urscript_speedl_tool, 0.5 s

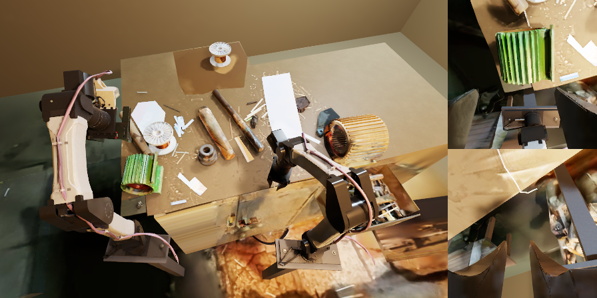R 199 850 375, 1 100 6, 92 1 -40, 25. L -354 609 437, 2 89 45, 100 -1 -3, 87. Camera 1064, 0 84 54, 100 0 0

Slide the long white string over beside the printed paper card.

speedl(in_tool([0.073, -0.013, 0.028, 0.02, 0.00, -0.68]), a=5) # right
rq_move(196) # right
speedl(in_tool([0.000, 0.000, 0.000, 0.00, 0.00, 0.00]), a=5) # left
rq_move(0) # left
